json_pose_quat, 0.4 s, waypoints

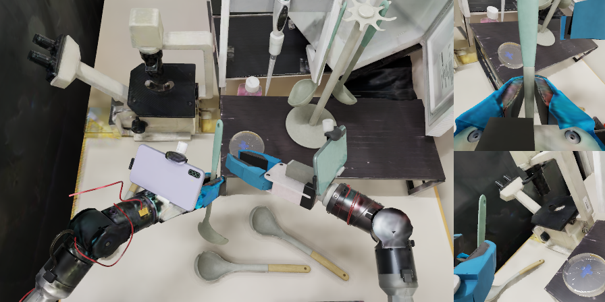R 303 -51 367, 61 75 -25, 62 -64 -45, 29. L 285 -11 290, 53 -63 -56, -56 -76 33, 10. Camera -2 3 1046, 43 -5 -90, -4 -100 3
{"right": {"position": [0.303, -0.051, 0.367], "rotation": [0.390, -0.773, -0.159, -0.473], "gripper": 0.029}, "left": {"position": [0.285, -0.011, 0.290], "rotation": [0.279, 0.861, -0.201, 0.375], "gripper": 0.010}}

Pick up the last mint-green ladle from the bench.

{"right": {"position": [0.315, -0.023, 0.364], "rotation": [0.378, -0.805, -0.085, -0.449], "gripper": 0.030}, "left": {"rotation": [0.280, 0.861, -0.200, 0.375], "gripper": 0.000}}
